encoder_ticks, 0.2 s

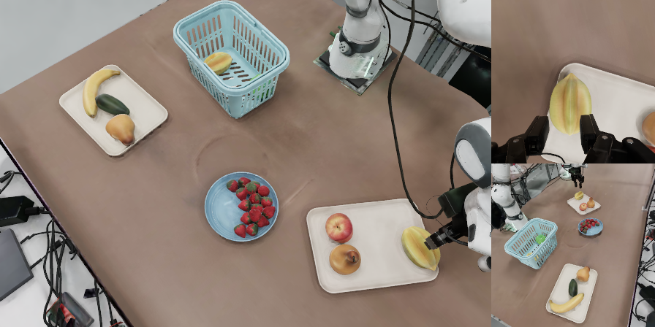R joints 36 27 23 -104 -13 128 -8, 352 537 132, 0 0 -100, 96 -27 0, 35. Camera 839 410 966, -31 -34 -89, -74 67 0
2461,2352,2306,860,1895,3499,1956,35

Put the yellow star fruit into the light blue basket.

2463,2362,2297,845,1891,3525,1998,35
